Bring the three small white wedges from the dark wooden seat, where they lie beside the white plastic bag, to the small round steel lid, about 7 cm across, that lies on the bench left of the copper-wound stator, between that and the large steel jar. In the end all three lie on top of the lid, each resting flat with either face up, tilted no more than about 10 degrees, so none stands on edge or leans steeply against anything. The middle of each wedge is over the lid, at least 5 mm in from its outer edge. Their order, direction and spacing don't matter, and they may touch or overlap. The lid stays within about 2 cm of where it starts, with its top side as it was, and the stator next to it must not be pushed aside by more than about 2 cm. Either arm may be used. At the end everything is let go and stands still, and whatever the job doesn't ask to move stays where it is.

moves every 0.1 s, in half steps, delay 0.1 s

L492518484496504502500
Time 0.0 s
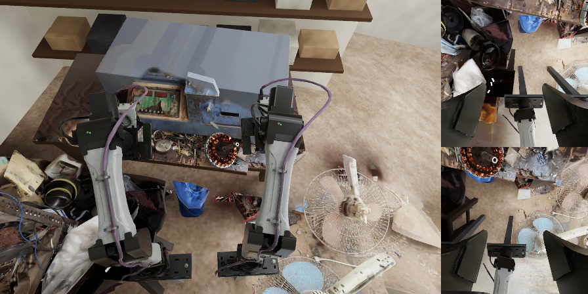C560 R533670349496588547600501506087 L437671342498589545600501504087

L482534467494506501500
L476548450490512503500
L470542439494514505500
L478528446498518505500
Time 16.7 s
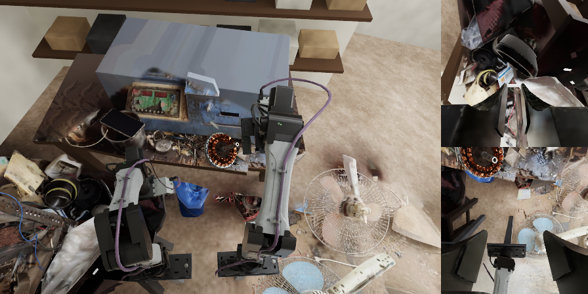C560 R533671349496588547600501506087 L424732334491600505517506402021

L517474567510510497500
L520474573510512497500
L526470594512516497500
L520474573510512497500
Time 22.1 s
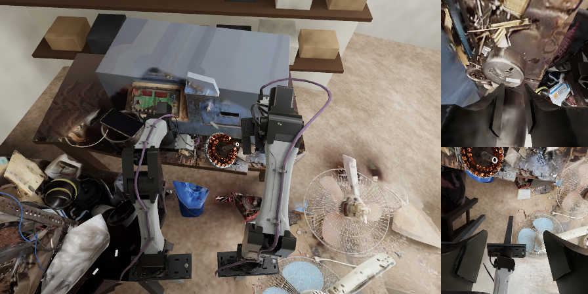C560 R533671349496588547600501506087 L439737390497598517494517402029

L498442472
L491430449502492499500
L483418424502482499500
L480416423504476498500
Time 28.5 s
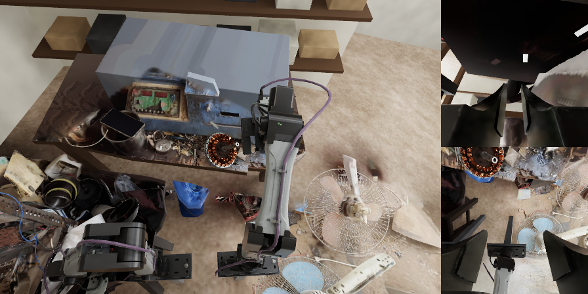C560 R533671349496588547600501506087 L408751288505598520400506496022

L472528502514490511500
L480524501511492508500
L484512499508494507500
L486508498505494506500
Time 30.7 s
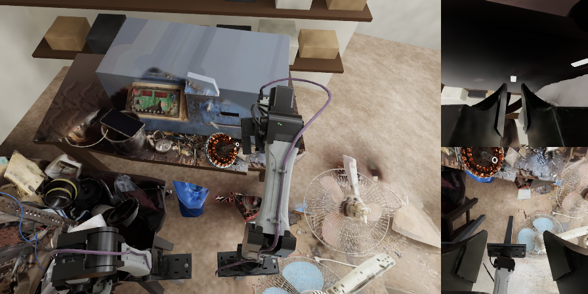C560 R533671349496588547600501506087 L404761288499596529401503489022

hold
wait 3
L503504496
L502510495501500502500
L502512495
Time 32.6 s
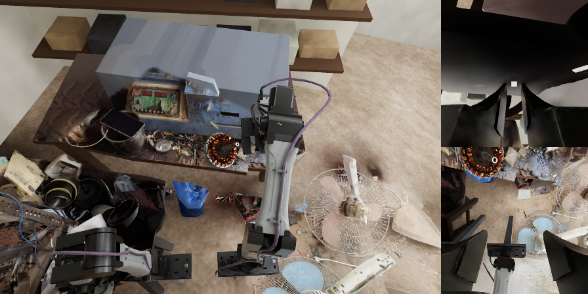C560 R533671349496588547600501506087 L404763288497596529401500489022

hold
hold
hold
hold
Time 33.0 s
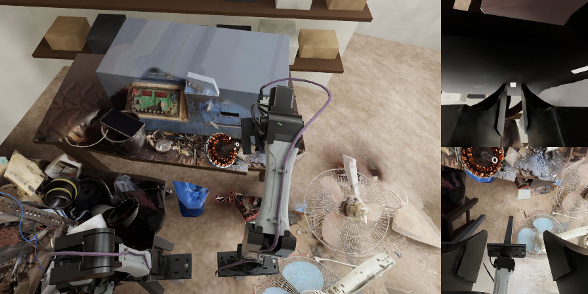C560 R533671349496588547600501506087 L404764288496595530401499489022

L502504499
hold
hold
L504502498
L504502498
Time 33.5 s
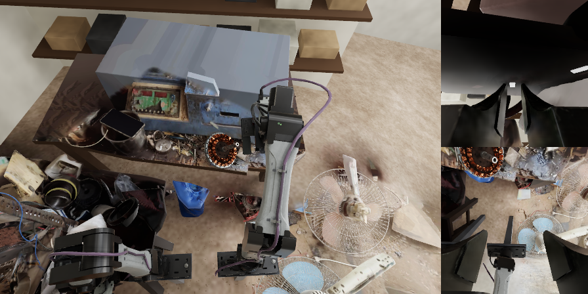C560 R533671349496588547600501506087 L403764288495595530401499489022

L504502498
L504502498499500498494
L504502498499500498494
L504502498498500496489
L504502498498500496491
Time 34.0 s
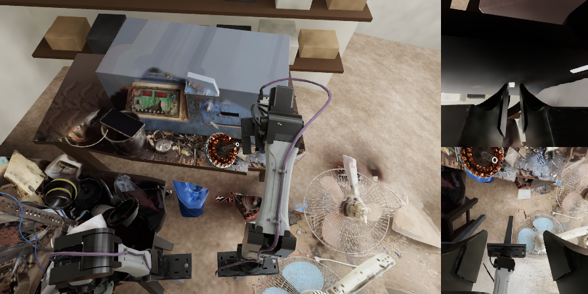C560 R533671349496588547600501506087 L403764288495595531401498489015

L505502497498500496492
L508502498498500496495
L508502498497500495495
L508502498497500495495
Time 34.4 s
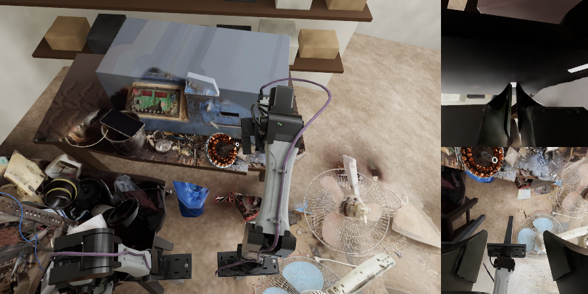C560 R533671349496588547600501506087 L403764288494595531401497489006

L508502498497500495495
L508502498497500495504
L508502498
L508502498
L507502497
L509502496
L507502497
L508502498
L508502498
L507502497
L507502497
L508502498
L508502498
L507502497
L513486496
L517472494
L527448491491502495500
L527424491488506499500
L523396489481512502500
L527384487475516499500
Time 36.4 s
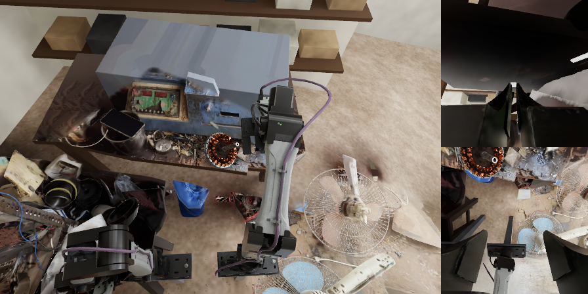C560 R533671349496588547600501506087 L406758286497597524401499490006

L519376484469520495500
L515374480468520493500
L507390477471516492500
L499404474476512492500
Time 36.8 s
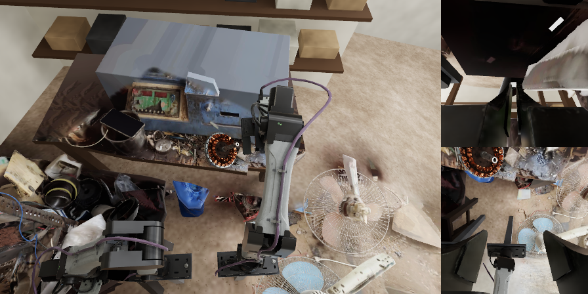C560 R533671349496588547600501506087 L405741283497600509400497499006

L503436483484552494500
L505460493492592497500
L512480501496624497500
L508482503500640500500
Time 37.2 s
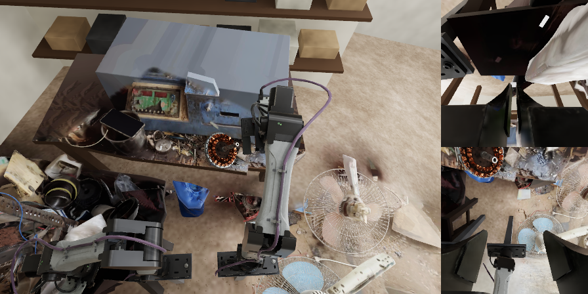C560 R533671349496588547600501506087 L405733280502600500403501524007

L499478503504646505500
L494478501505650506500
L492480502505652506500
L492480502505652506500
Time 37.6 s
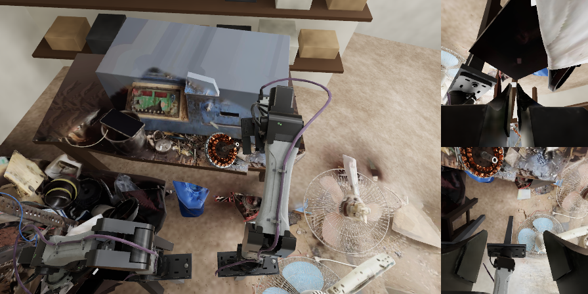C560 R533671349496588547600501506087 L407733280505600500440503580007

L487480502506652508500
L484480499506652508500
L482482500508652507500
L480482501508652507500
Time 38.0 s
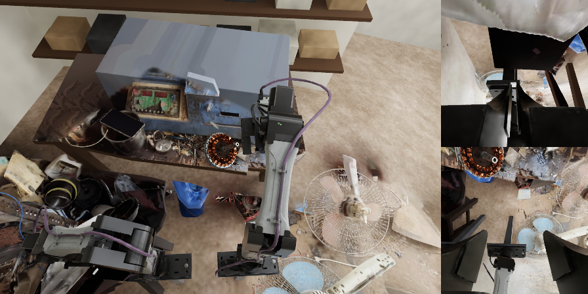C560 R533671349496588547600501506087 L408733280505600499509501600007

L481482502508652507500
L482482504508652507500
L487482504507652505500
L490482503507652505500
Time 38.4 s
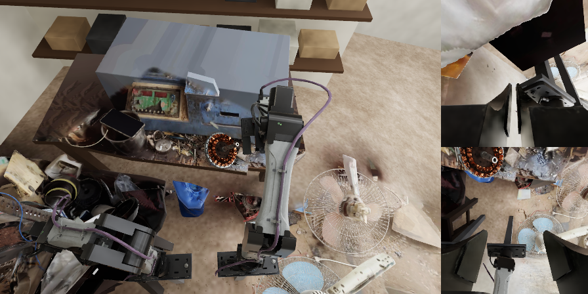C560 R533671349496588547600501506087 L407733279505600498573498568007

L500480522508616507500
L508480543508580507500
L517478567508556507500
L524478582508542507500
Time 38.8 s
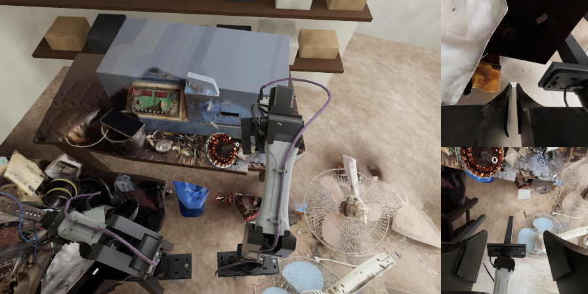C560 R533671349496588547600501506087 L407733282503600497598497519007

L525480570508530507500
L525478570510524506500
L527476574511524508500
L528474580511526508500
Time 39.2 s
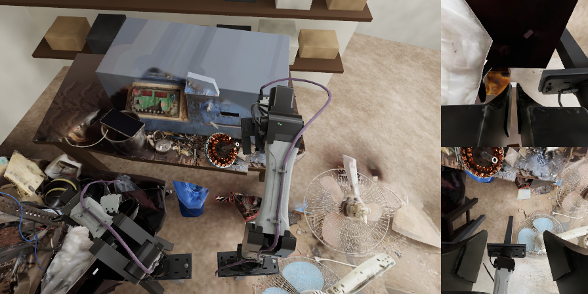C560 R533671349496588547600501506087 L410732293502600497600498497007

L525472588513528509500
L520470592513528509500
L513472582515524508500
L515474586514526506500
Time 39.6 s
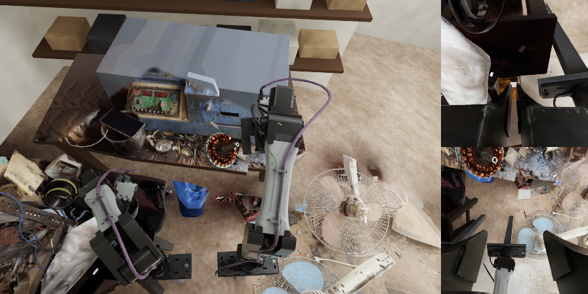C560 R533671349496588547600501506087 L416731305500600497597500477007

L517476590514530506500
L512476585514528506500
L514476589517530507500
L514476593517534507500
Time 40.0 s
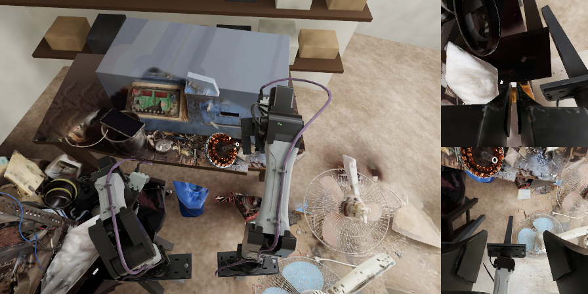C560 R533671349496588547600501506087 L419730314499600498593500463007

L511476586517530507500
L512476594519534506500
L512474599519538506500
L511476588519534506500
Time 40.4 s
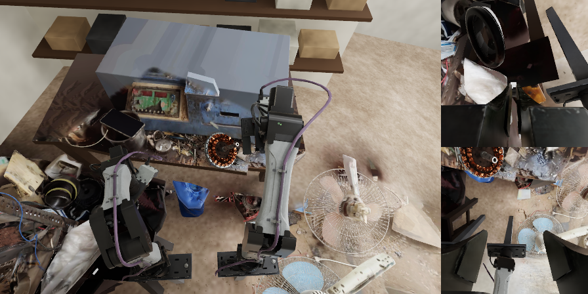C560 R533671349496588547600501506087 L422730324497600499585502447007

L514474593520538504500
L516474597518540505500
L513474587518534505500
L519474593518538505500
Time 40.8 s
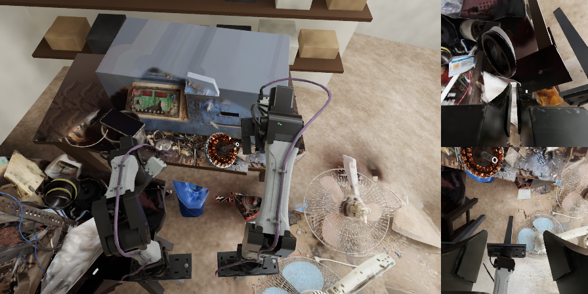C560 R533671349496588547600501506087 L424729333495600501575504434007

L522474596518542505500
L519472589517536503500
L520474592517540503500
L522472596517542503500
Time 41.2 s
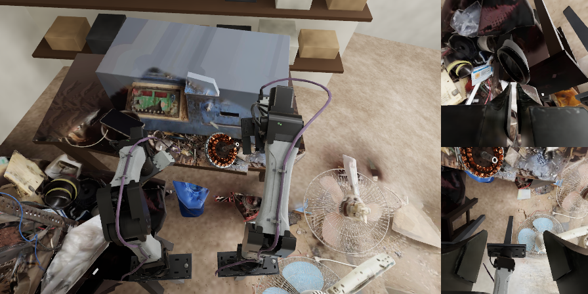C560 R533671349496588547600501506087 L428728344494600504560507421007

L522472587516538501500
L527474593516540501500
L527474598516542501500
L526474590516538501500
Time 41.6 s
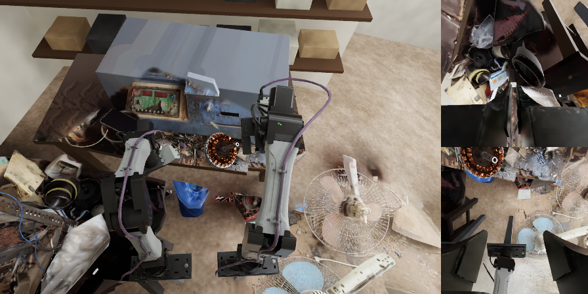C560 R533671349496588547600501506087 L430728355494600507545509411007

L529476592516540501500
L531476596515542499500
L531476596515538499500
L535482599513540500500
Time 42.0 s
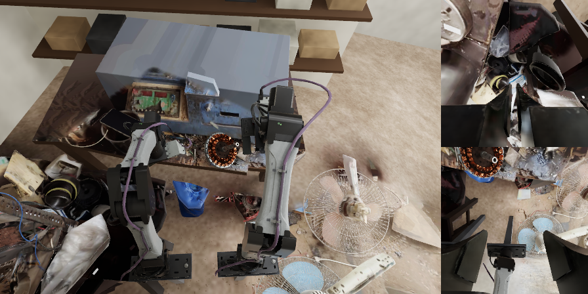C560 R533671349496588547600501506087 L433728366494599510529511405007

L535486596513540498500
L536488598513540498500
L535496596511538499500
L536498587511536499500
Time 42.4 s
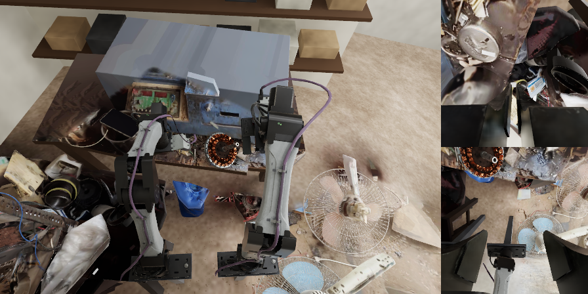C560 R533671349496588547600501506087 L436729378494599513514514402007

L534498579510532497500
L527492556507524497500
L524490550509518496500
L524490544509514496500
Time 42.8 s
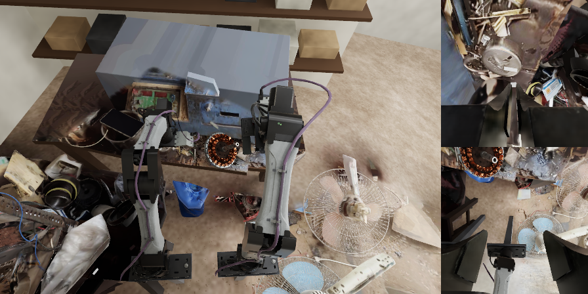C560 R533671349496588547600501506087 L438733389494599515499514401007

L525494543508512494500
L526496541508510494500
L525492537508508494500
L524490535508508494500
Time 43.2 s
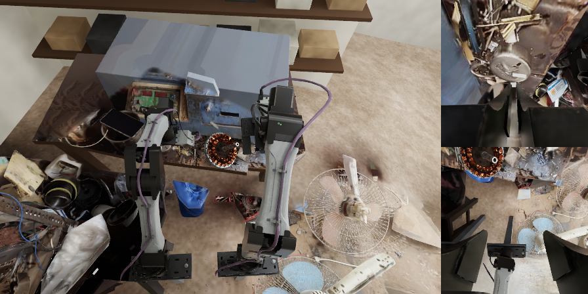C560 R533671349496588547600501506087 L439735393494599514496514401007

L525488537508508494500
L524488535508506494500
L522490532508506494500
L521488525506506495500
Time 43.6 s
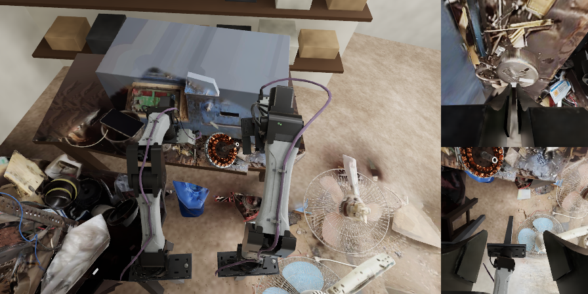C560 R533671349496588547600501506087 L439737395494599515496515401007

L521484521508506494500
L520484524508506494500
L521484525508506494500
L521484525508506494500
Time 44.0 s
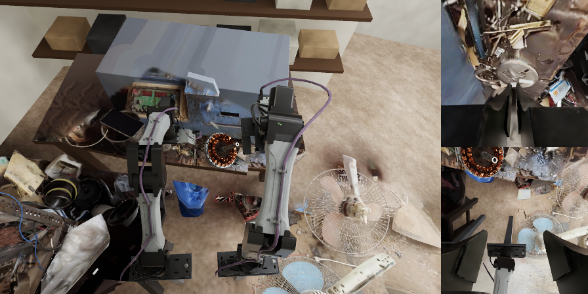C560 R533671349496588547600501506087 L440737395494599514495514401007

L521484525510506493500
L520486524510506493500
L519488526511504495500
L515486526512504497500
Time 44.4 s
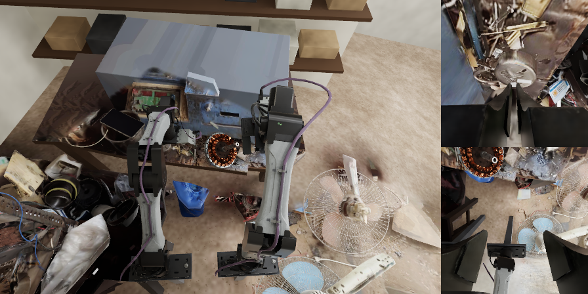C560 R533671349496588547600501506087 L440737395495599512495512401007

L512486525512502497500
L510486526513502498500
L510486524511502499500
L507486523512502501500
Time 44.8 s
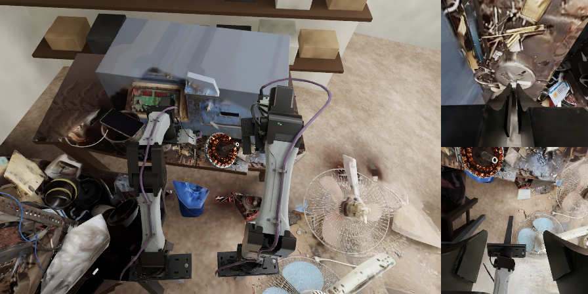C560 R533671349496588547600501506087 L441737394497599512494512401007

L507486523512500501500
L505488524512500501500
L505488524512500501500
L505488524512500501500
L504488522512500501500
L504488522510500502500
L504488522509502500500
L504488522509500500500
L504488522509500500500
L504488522509500500500
L504490522510500502500
L504490522510500502500
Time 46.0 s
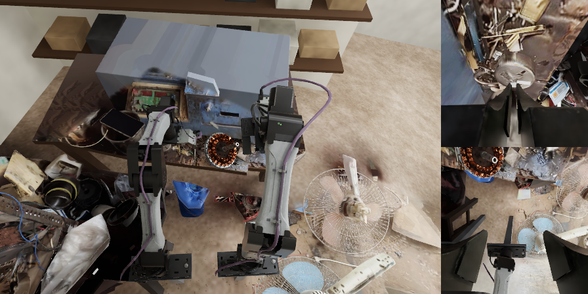C560 R533671349496588547600501506087 L441737394497599512494512401007

L504490522509500500500
L504490522509500500500
L503490521514504502500
L504492518517506503500
L504494518522510505500
L504494513525514506500
L504492500521514506500
L501494479512514507500
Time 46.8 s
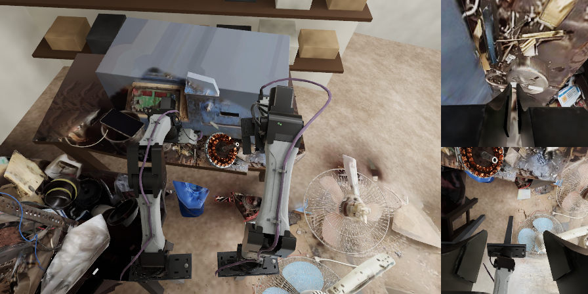C560 R533671349496588547600501506087 L442738400497597525490524403007

L488502461501510506500
L474514442490504507500
L458528423476498505500
L452536410469494504500
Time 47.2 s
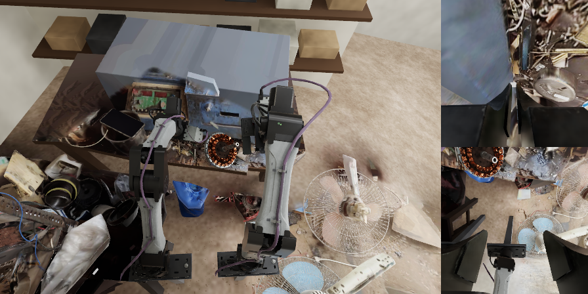C560 R533671349496588547600501506087 L448734408499591542482541410007

L453538403464494504500
L452538401464494504500
L451538399462492505500
L451538399462492505500
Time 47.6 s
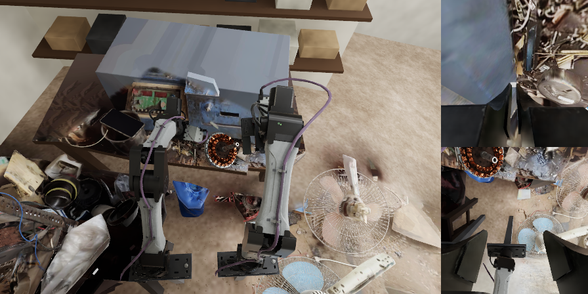C560 R533671349496588547600501506087 L448734410499590545481544412007

L450538397460492504500
L456538399460494504500
L462540407461494503500
L469544413461494503500
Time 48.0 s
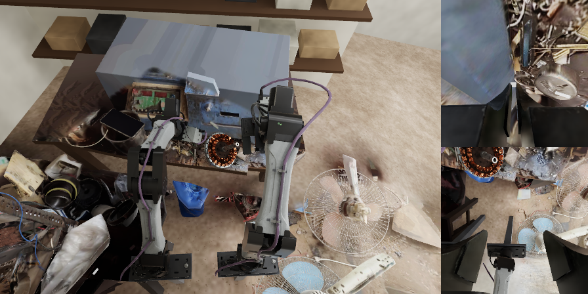C560 R533671349496588547600501506087 L446733407499590544481543412007

L486542425465496501500
L497532439470500501500
L502526450476500501500
L502520459480500501500
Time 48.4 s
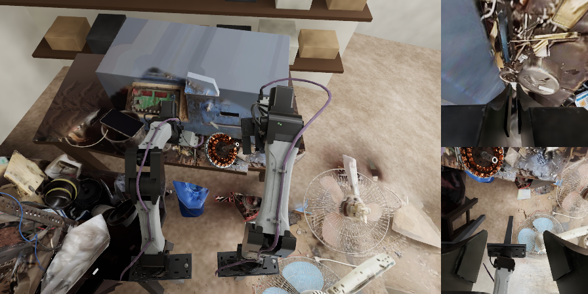C560 R533671349496588547600501506087 L443736402497593537483536408007

L502516468485500501500
L502510477488500499500
L502506486493500499500
L504504494
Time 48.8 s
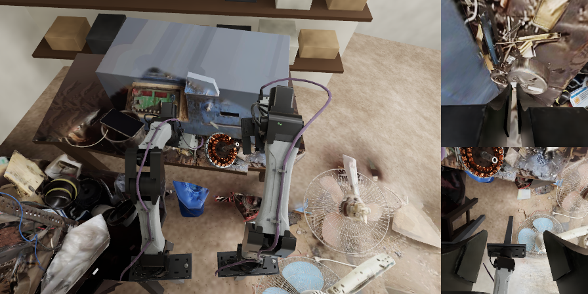C560 R533671349496588547600501506087 L443738398496595531483530406007

hold
hold
hold
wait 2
L501500502500500500514
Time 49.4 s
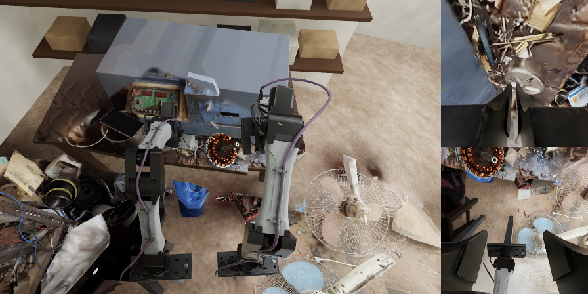C560 R533671349496588547600501506087 L443738397496595530483529406007

L501500502500500500509
L499500503500500500505
hold
hold
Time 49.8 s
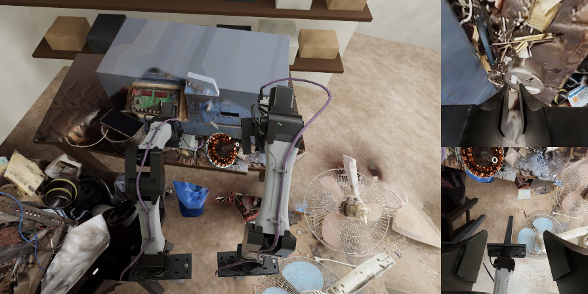C560 R533671349496588547600501506087 L443738397496595530483529406016

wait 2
L500490500
L499482498
L495464480
L490446465
L483438442504490498500
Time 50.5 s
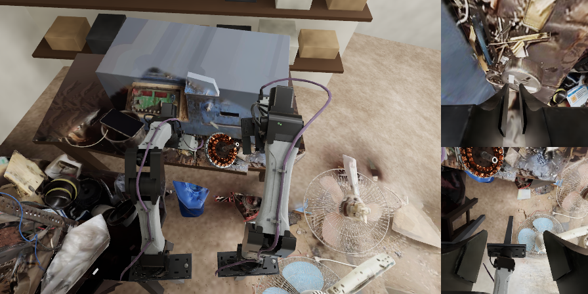C560 R533671349496588547600501506087 L443737396496596528483527405015

L475442421501480497500
L469460417496474495500
L464480413493466495500
L464492407492460493500
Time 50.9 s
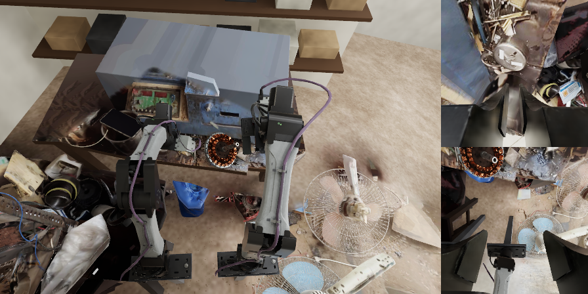C560 R533671349496588547600501506087 L441726386496595531489530405015

L465498406492460493500
L465496406494456492521
L464496408495454494521
L470500419495458494513
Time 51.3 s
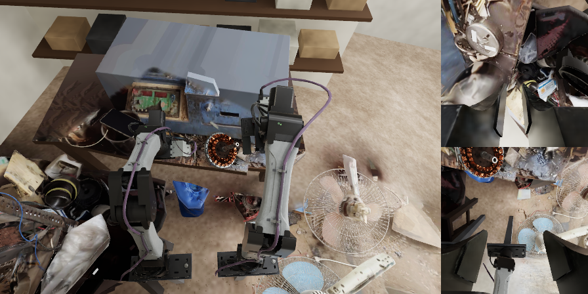C560 R533671349496588547600501506087 L437725375495596527504527404023

L469504417495456494500
L469508413494452492500
L472508425493458495500
L471508423493456495500
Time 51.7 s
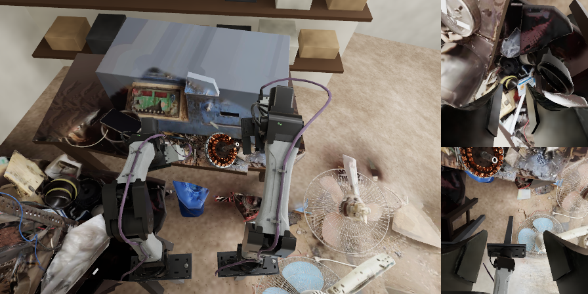C560 R533671349496588547600501506087 L432725361493597524527525407036

L471510418495452494500
L478512426493460495500
L475510421493456495500
L474510419494452492500
